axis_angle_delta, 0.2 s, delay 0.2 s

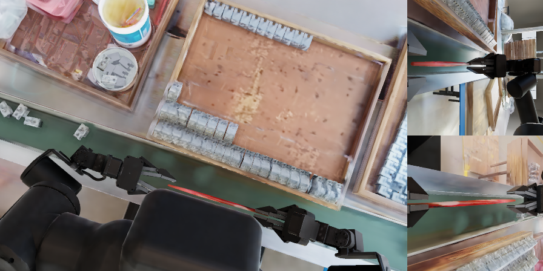R 148 -142 81, -2 81 -58, 100 2 -1, 7. L 139 98 95, 2 -97 -26, -100 -2 0, 28. Camera 123 0 1109, 16 5 -99, 32 -95 0

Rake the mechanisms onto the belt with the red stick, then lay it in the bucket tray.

right rotation: 0.52 0.83 0.20 0.1; gripper: 0.0
left position: 0.2 -4.6 -0.2; rotation: -0.92 0.11 0.36 0.8; gripper: 0.0
